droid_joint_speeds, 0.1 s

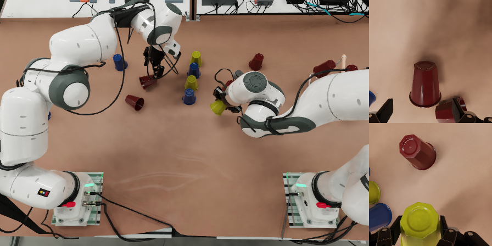R joints 59 7 -12 -143 -13 165 101, 370 -132 114, 24 13 -96, -64 -73 -26, 59. L joints -18 50 -24 -72 28 91 14, 549 215 95, -22 39 -89, -87 -48 0, 88. Camera -52 24 1048, 33 2 -94, 0 -100 -2

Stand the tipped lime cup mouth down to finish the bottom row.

[0.83, 0.50, -0.21, 0.82, -0.98, -1.09, 0.92, 0.77, 0.00, 0.00, 0.00, 0.00, 0.00, 0.00, 0.00, 0.00]
